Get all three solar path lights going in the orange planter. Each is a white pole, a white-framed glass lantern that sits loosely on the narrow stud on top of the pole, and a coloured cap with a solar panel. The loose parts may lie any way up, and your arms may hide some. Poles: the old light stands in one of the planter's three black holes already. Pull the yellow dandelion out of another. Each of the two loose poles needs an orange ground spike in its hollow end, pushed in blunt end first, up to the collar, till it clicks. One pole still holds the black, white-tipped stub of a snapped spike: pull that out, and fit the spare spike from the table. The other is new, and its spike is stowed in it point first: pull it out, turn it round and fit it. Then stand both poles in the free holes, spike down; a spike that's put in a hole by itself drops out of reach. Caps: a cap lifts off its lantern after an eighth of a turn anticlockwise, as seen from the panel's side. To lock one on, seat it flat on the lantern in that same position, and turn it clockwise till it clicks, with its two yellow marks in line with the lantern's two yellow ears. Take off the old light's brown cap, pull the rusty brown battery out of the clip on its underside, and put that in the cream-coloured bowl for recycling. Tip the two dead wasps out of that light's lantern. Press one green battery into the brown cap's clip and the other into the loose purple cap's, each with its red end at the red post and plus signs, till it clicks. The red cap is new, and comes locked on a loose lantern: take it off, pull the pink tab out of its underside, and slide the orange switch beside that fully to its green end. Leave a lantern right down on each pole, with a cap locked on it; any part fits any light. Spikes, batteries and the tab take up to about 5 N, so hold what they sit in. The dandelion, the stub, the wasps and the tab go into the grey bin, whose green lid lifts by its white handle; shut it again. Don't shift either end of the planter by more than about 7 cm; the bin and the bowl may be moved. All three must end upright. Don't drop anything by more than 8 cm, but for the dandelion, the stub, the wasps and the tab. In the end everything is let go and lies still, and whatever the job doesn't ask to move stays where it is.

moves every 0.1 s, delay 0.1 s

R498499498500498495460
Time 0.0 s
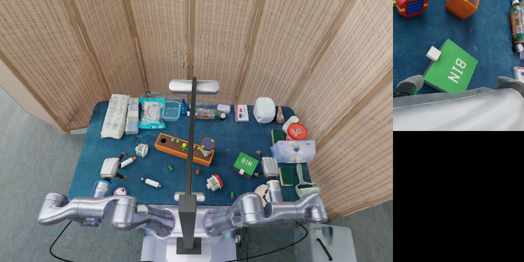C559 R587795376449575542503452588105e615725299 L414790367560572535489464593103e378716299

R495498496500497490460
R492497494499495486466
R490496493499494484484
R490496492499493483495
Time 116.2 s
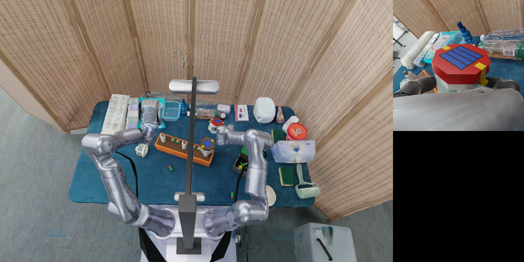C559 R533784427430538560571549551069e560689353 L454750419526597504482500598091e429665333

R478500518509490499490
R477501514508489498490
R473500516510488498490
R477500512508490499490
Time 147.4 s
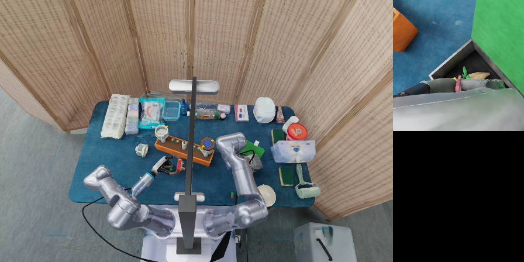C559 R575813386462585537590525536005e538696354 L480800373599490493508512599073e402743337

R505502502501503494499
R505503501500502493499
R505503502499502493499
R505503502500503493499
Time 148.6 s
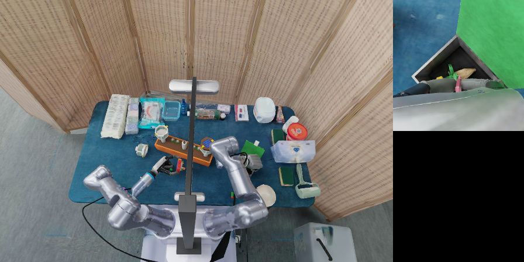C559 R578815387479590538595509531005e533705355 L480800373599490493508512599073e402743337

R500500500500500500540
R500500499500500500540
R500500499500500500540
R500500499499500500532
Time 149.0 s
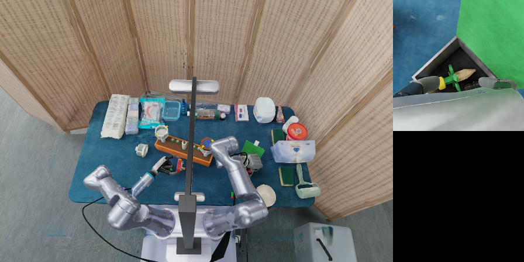C559 R578815387479590539595509530064e533705355 L480800373599490493508512599073e402743337

R500500499499500500519
R501500500500500500508
hold
hold
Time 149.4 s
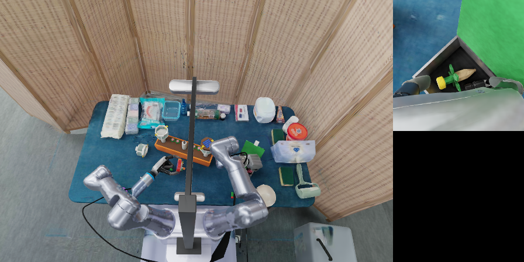C559 R578815387479590538595509531086e533704355 L480800373599490493508512599073e402743337

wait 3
R497489502500499501500 L497492508501499503490
R493477506501497501500 L494483516503497506490
R487461512502495502500 L489468528505495508490
R484451513502494502500 L487460534505493510490
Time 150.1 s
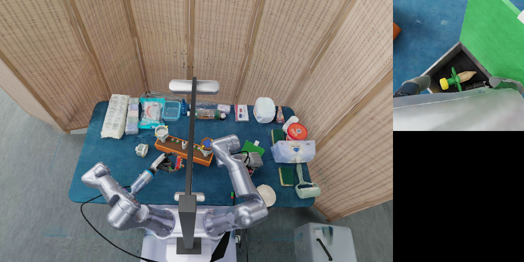C559 R577809388477590538594510533087e534698353 L478796377600497495505510599073e401737339

R483445516503493502500 L486455538506492512490
R482445516503493503500 L487455537505493512490
R482445516504494503500 L485458540506492512490
R482445515504494503500 L483462542506491514490
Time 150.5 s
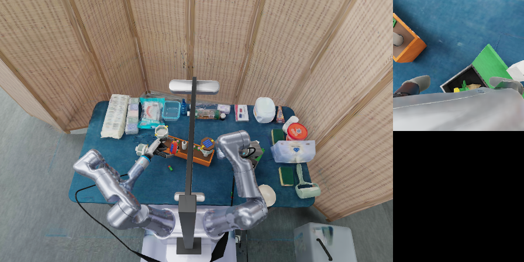C559 R570787394470588538590512543087e538680346 L471779392599515507493502600073e400717343

R478458515504493504500 L485473536505492512490
R476470516504493504500 L489480529505494510490
R475476515503492504500 L489488526503494509490
R483483511503495503500 L493490517502496505490
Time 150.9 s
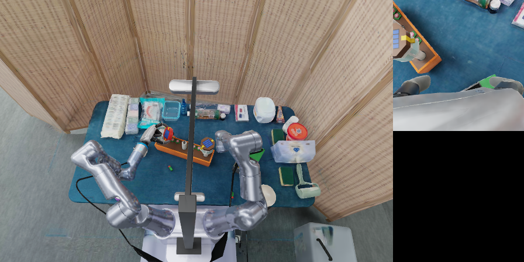C559 R562772400463585538584514552087e544669339 L465770406593532519482493598073e404703345

R480491512504494503500 L493494517502496506490
R471496515504491504500 L488498522503494509490
R465497517504489505500 L487495526504493509490e508496504
R476498512503493504500 L492496518503495505490
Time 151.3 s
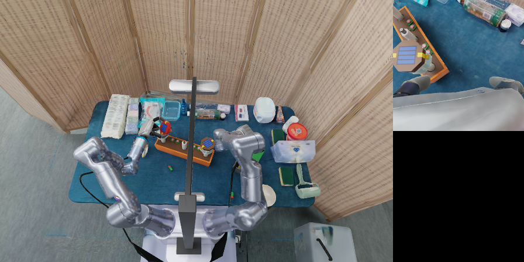C559 R553768405455581538578515561087e545667337 L460769414587542527476487596073e408699347

R476499512503493504500 L494497517502495505490
R470499514504492505500 L490500521502494508490
R463499515504490506500 L488497524503493509490
R475500510502493503500 L492498516502495506490
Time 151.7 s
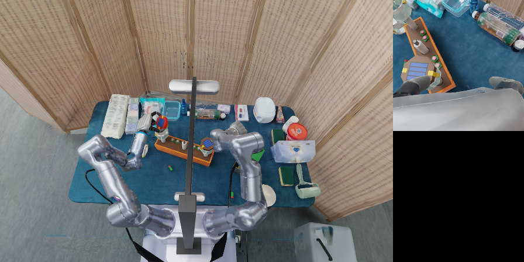C559 R542767411446576537570516570087e544667338 L456768422579550536470481593073e411698348

R476500509503493504500 L493498514501495505490
R470500511504492505500 L490500517500493507490
R463501510504490505500 L490498520501492508490
R474500507503493504500 L495498513501495505490
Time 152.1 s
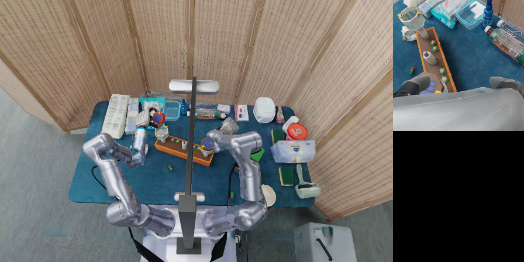C559 R531767415437570534561516578087e543669339 L451768429569558543464477590073e416697350

R475500506503493504500 L494499510500495505490
R469500509504492505500 L490500512499492507490
R462501509504490506500 L491498514500491508490
R475500506503493504500 L496498509500495505490
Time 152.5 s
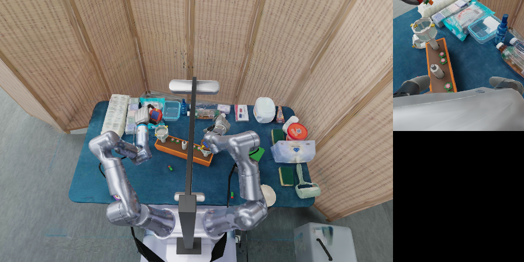C559 R519767418429564531551516584087e542671341 L447768434558565549457473586073e421696352

R475500504503493504500 L496499508499494505490
R468500506505492506500 L491500509498491507490
R462500505505491506500 L493498510499491507490
R464500504505491506500 L495498505497491507490
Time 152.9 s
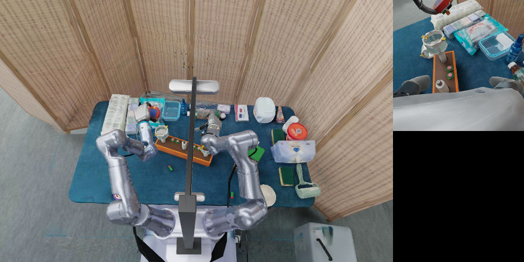C559 R509767420422557527542515589087e542674343 L444768436548570552452471583073e426696354

R463499504505490507500 L498499500494490507490
R469500503504492505500 L501498499495491505490
R468502502505492506500 L505498491493491504490
R466504502506491507500 L507499483490490504490
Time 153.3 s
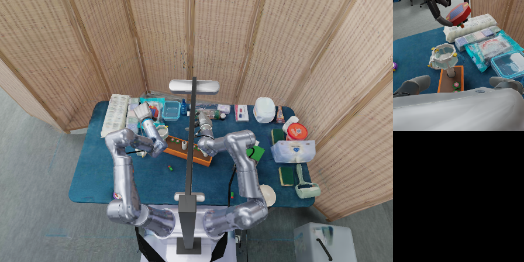C559 R493768422414547520528512595087e542680348 L442768436531580552443472577073e435694355

R474505500504493504500 L510498487493493502490
R476509500504494504500 L513499484491494501490
R472513501505493506500 L514503475487493502490
R473520498504493506500 L520502475489495500490
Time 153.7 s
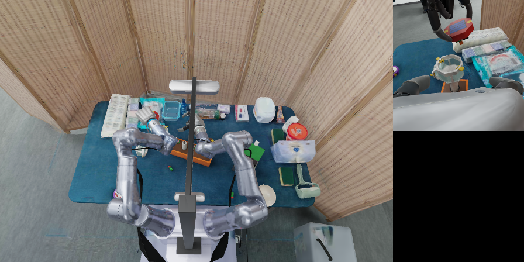C559 R482771422409539513518507598087e541689352 L445769428521589541436480574073e441691355

R476520498504494505500 L519504477491496499490
R481520498503495504500 L516506478492498499490e506501500
R484518498503496503500 L515505480493499499490e504502501
R487515499502497503500 L513505482493499499490
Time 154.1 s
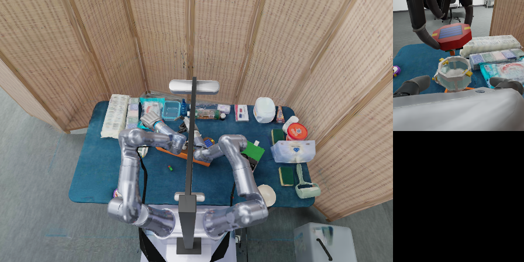C559 R473779421406532507509504600087e540702356 L451770419519593530433490573073e446689354

R488513499502497503500 L512505485494499499490
R493507500 L507502493497499499490
R494506500501499501500 L506503494497499500490
R493505501502499502500 L506503492497500500490
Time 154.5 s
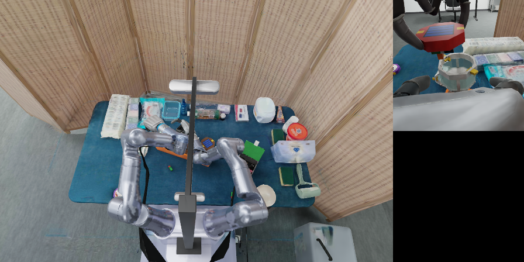C559 R469784420404529504505502600087e539709357 L455772414519595523432496573073e447689354

R496504500 L506502494
R497503500 L504502495498500499490
R496502502501499501500 L504501495
R496502501 L503500496
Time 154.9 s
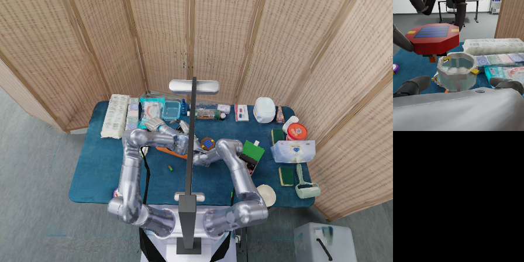C559 R468786420404528504504501600087e538712357 L456773412520596521432498573073e448689354

R497503500 L503501496498499500490
R496504500501499501500 L504502495
R495505500 L505502495498499499490
R496505500501499501500 L505502494
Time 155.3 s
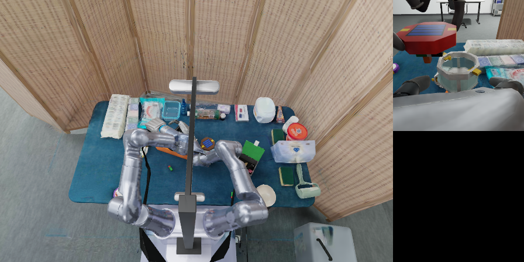C559 R466788420404527502502500600087e538715357 L457773410520596519431500573073e449689353

R497502500 L503501496
L502501498
R499499501
hold
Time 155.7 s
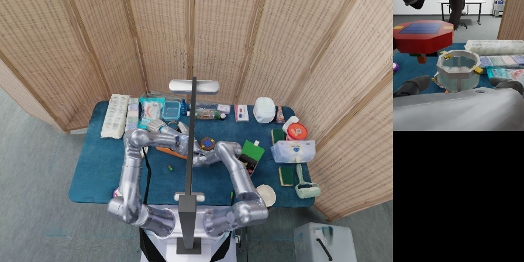C559 R465789420403526502502500600087e538717357 L458773408520596518431501572073e449689353

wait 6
R495501500 L498500508
R491503499 L496501515
R490504498 L494501517
R492504499 L494502515500498500490
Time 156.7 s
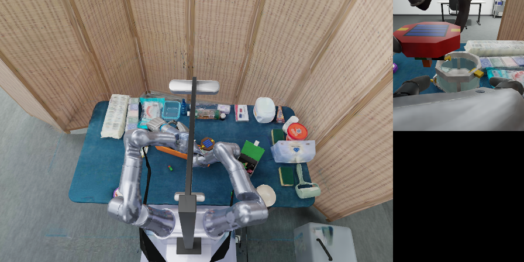C559 R463790420403526502502499600087e536718356 L458773412520596517431501573073e449690354

R495502500 L496501509
R496502500 L497501507
R496503500 L496501508
R495503500 L495501509
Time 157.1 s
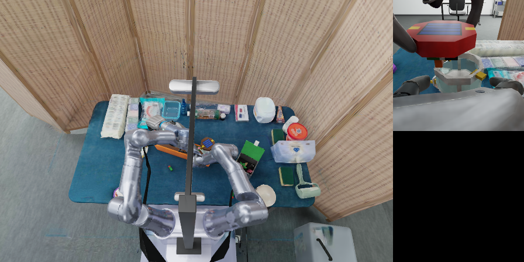C559 R461791420403526502502499600087e534720356 L457774415520596517430502572073e449692354

R495503500 L495501508
R495503500 L496501507
R495504499 L497501507
R496502499 L496501507501499500490
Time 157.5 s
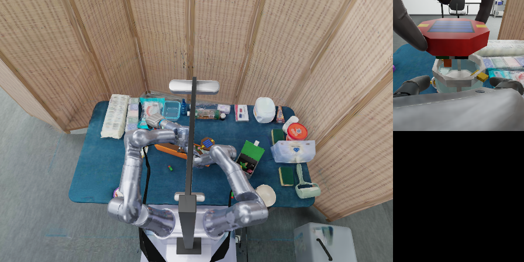C559 R459792420403526502502499600087e533721355 L456774418520596518430502572073e449692355

R498501500 L496501507
L497500504
L498500502
L498500501
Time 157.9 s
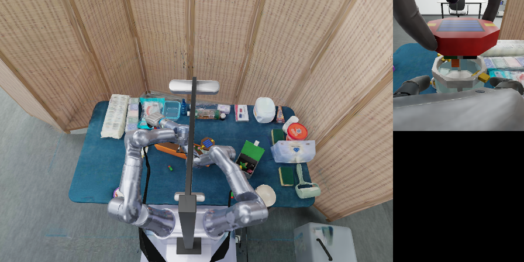C559 R458792420403526502502499600087e532722355 L456774420521596518430501571073e449693355

L498500501
L498500501
L498500501
L498500501
hold
R500500500500500500460 L499503500
R500500500500500500460 L500506500
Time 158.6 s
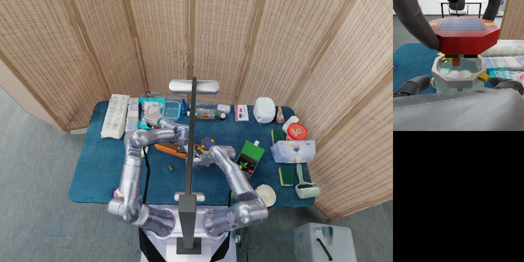C559 R458793420403526502502499600079e532722355 L455774420520596519430501571073e449694355

R500500500500500500460 L500505499
R500500500500500500460 L500505500
R500500500500500500460 L500506500
R500500500500500500460 L500508500
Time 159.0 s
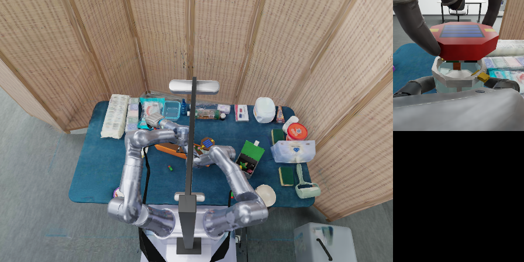C559 R458793420403526502502500600068e532722355 L455776420520596519430501571073e449695356

L500507500
L500504500
hold
hold
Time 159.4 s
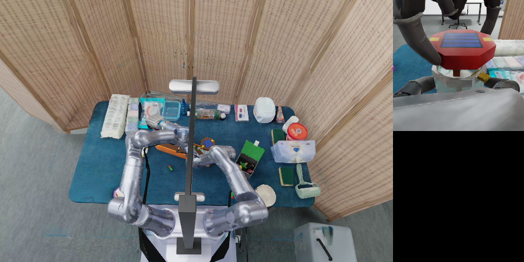C559 R458793420403526502502500600068e532722355 L455779420520596518430501571073e450696356

hold
L499501498501500499490
L499502497502499498490
L499502497
L499501499
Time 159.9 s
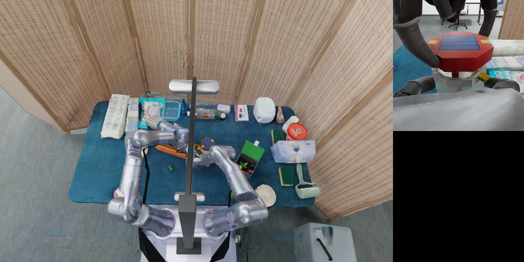C559 R458793420403526502502500600068e532722355 L455779420522596520429501570073e449696356

L499503500
L499506500
L500507499
L500507500
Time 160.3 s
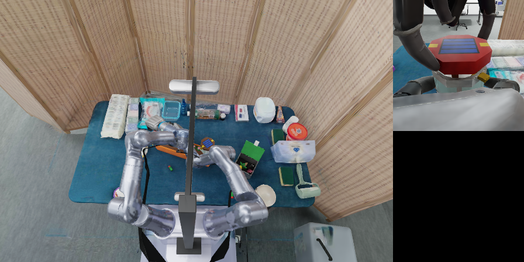C559 R458793420403526502502500600068e532722355 L455781420522595520429501570073e449697356

L500507500
L500507500
L500504500
L500502499
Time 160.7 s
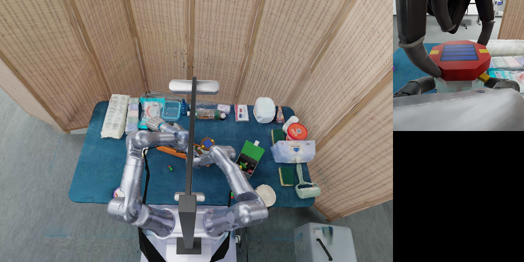C559 R458793420403526502502500600068e532722355 L455783420522595521429501570073e449698357

L500502499
L500502499
L500502499
L500502499
L500502499
L499502499
L499502499
L500502498
L500502499
L500502499
L500502499
L499502499500508500490
L499502499500516500490
L499503498499519500490
L498503499499519500490
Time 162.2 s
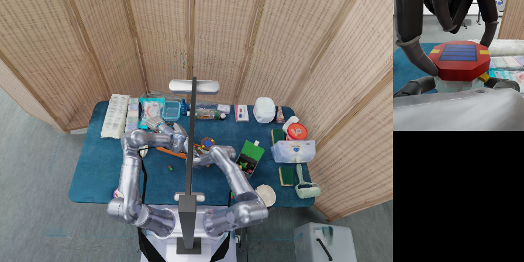C559 R458793420403526502502500600068e532722355 L455783420524595518439500580073e444696356

L498502499499520500490
L498503499499519500490
L497503498499519500490
R499500498 L497503498499519500490
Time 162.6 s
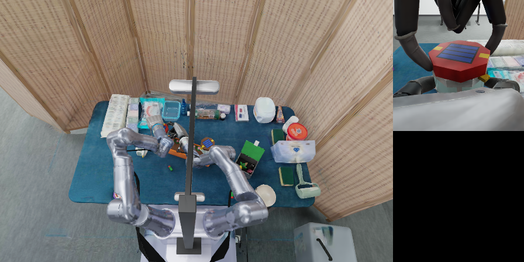C559 R459792420403526503503499600069e532722355 L455783420528595512461500592073e435691354

R498500498 L496503498499518500490
R498500497 L496503498499518501490
R498500497 L496503498499518501490
R497500497 L496503498499518501490
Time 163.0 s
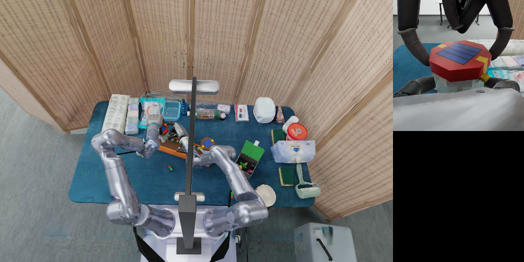C559 R459792420403526503503499600069e533722355 L456783420529596503491500600073e423689350

R497501497 L495503498499510500490
R497500497 L495503499
R498500498 L496503499
R498500498 L497503499
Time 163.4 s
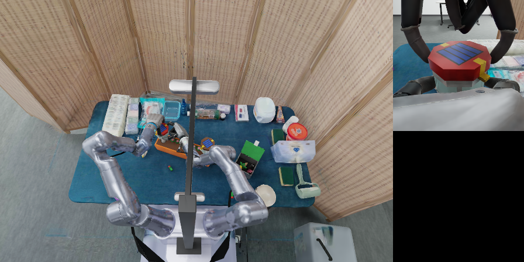C559 R459792420403526503503499600069e533722355 L455783420530595499504500600073e417689348

R498500498 L496503499
R498500498 L496503499
R498500498 L496503499
R497500498 L496503499
R498500498 L496503499
R498500498 L496503499
R498500498 L496503499
R498500498 L496503499
R498500498 L497503499
R497500498500499500531 L496503499499499501530
R497500498500499500531 L496503499499499501530
R498500498500499500520 L497502499499499501522
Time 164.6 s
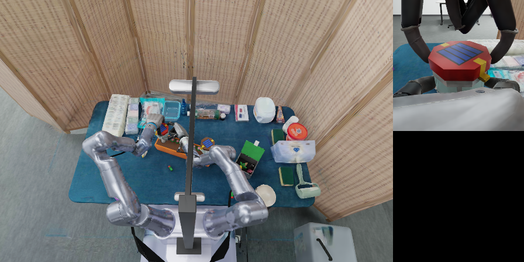C559 R459792420403526502502499600077e533722355 L455783420529596499504500600081e417689348

R501501500499500500506 L501500500500500500506
hold
hold
hold
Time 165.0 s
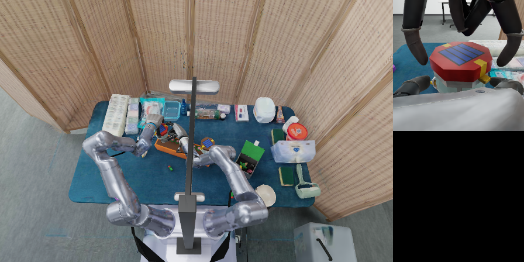C559 R458792419404526501501499600087e533721355 L454783420529596498504501600091e417688348

R509490501 L498489500
R516481501 L495477500
R516461503 L491468498497497496500
R512449502 L488466495494493493500
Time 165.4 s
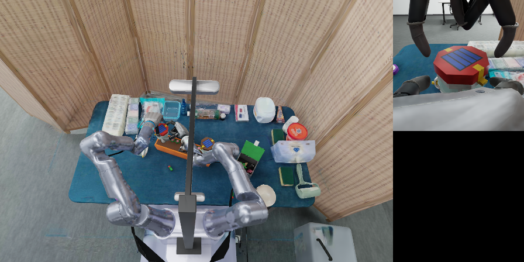C559 R462787419404527501501500600087e536716356 L453778420530595497502502600091e416684345

R507448502 L491472494493492492500
R505457500501501502500 L497478494494493492500
R504463498 L500483493494494493500
R503475500 L500488496496496496500
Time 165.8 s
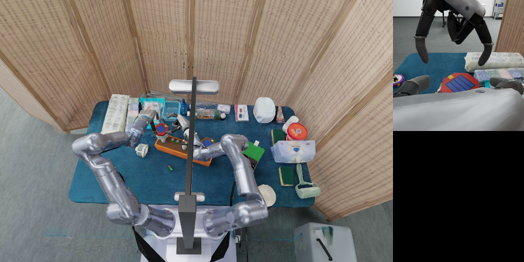C559 R465769419403526502501499600087e542700356 L450769416541591491493513599091e417674337

R513482497500501502500 L514490495499499497500
R525487490499502503500 L527491491
R533483491500503503500 L536491488499501498500
R520488495 L524494492
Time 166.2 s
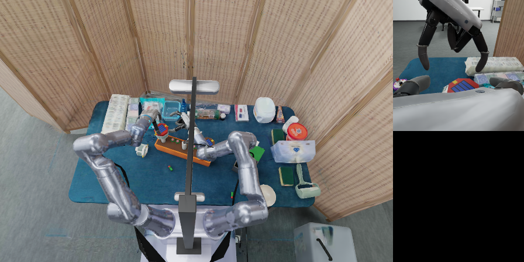C559 R472761416403523503503500600087e549694355 L456765414544589490491515598091e421670335

R521495494501501503500 L522496493
R528499490501501504500 L527496492500501501500
R537501490500503504500 L536495489
R525499493500502502500 L526496492
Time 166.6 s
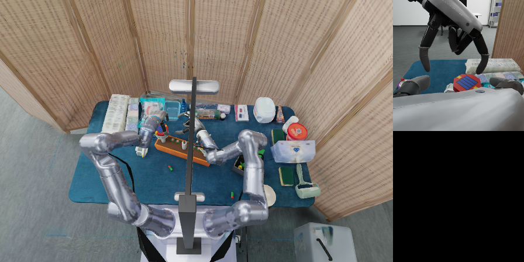C559 R482759412402518505505500600087e558693354 L467763411544589490491516598091e426668336

R525500493501502502500 L523496493500502500500
R530498491501502504500 L526496492
R538501490500503504500 L533495490501503500500
R526500493 L523496493
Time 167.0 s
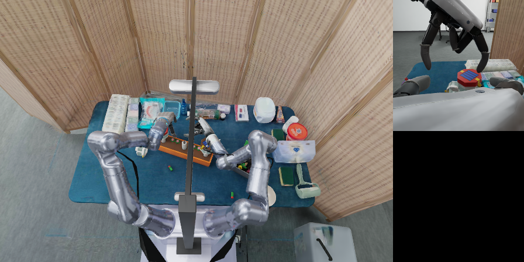C559 R493759409401514507507500600087e568694353 L477761408544589489493515599091e432668337

R525500493501502502500 L521497493
R530499490501502503500 L524497493
R538501489500503503500 L531495491500503500500
R523500494 L520496494
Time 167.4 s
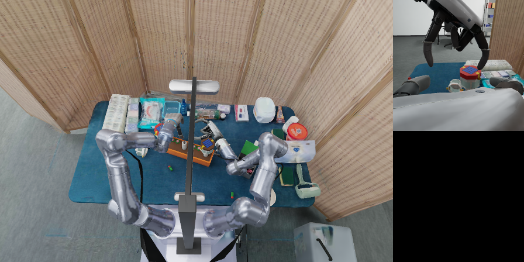C559 R505759404401510509509499600087e578696350 L486760405544589489495515599091e437667338

R523500494500502502500 L519498495
R529499490501501504500 L523499494501501501500
R534502491500503503500 L528499492501503501500
R531506491500502503500 L526503493502504502500
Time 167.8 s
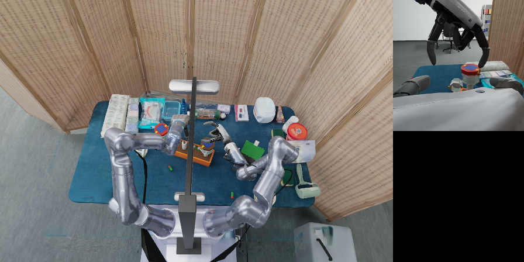C559 R515759401401505512512500599087e587697346 L495759403543590488497514599091e443668338

R531509489501502503500 L526507494503504503500
R527510493 L521507494502504503500
R520517495500502502500 L519510495503504503500
R517526495 L519514496504505504500
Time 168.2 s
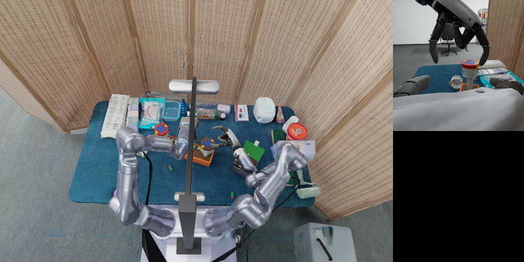C559 R525762397401502514514500599087e594700341 L503761401539591489501512599091e450670340

R514534496 L519517495504506505500
R507531499 L516517497504505505500
R502528500 L513515498503504505500
R501526500 L511513498503504504500
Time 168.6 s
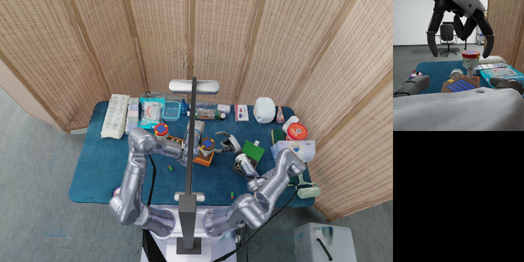C559 R530775396401501514514500599087e597713340 L511768400533594492508506600091e460675342

R501522501 L509510499503503503500
R502519501 L507509498502503503500
R501511501 L504504499
R501510500 L503503499
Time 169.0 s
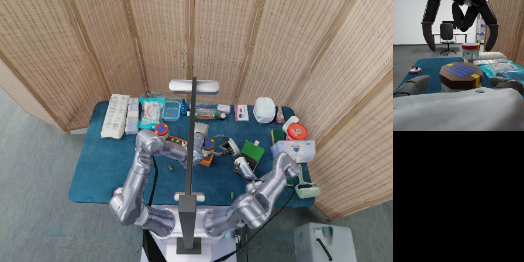C559 R530783396401501514514500599087e596721340 L514772399529596494512503599091e465678342

R501510500 L504503500501501501500
R502508500 L503503499
R501506501 L503503499501501501500
R501507501 L503504500502501501500
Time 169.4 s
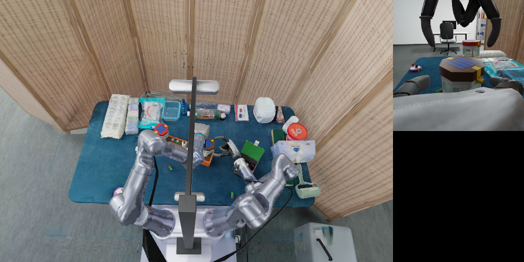C559 R530786396401501514514500599087e596724340 L516773399528596494513502599091e467679342

R501505501 L503503499
R502505500 L502503499501501502500
R501507500 L504503499
R501508500 L503503499
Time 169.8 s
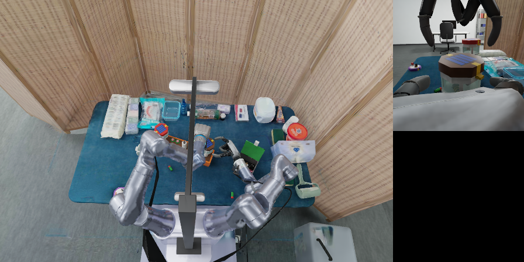C559 R530788396401500515515500599087e596726340 L517775399526596496514500599091e468681342

R501508501
R501506501
R501503500
hold
